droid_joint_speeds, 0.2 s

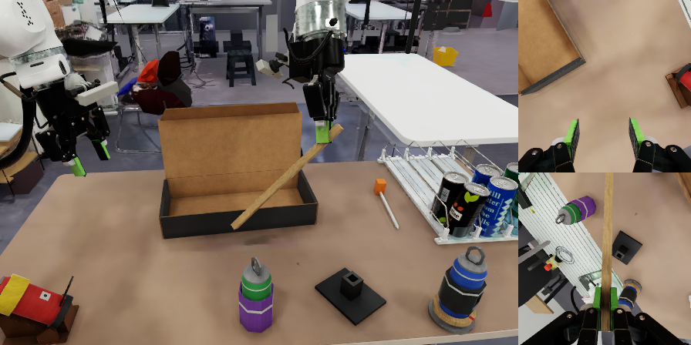R joints 13 17 18 -77 11 67 -24, 429 -110 283, -50 1 -87, 72 -54 -42, 13. L joints -32 -4 29 -115 -13 104 116, 506 332 202, -12 -24 -96, -90 43 0, 60. Camera -149 53 564, 85 -7 -52, -8 -100 0

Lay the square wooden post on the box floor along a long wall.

[-0.18, -0.02, 0.00, -0.28, 0.28, 0.58, -0.65, 1.00, 0.00, 0.00, 0.00, 0.00, 0.00, 0.00, 0.00, 0.29]
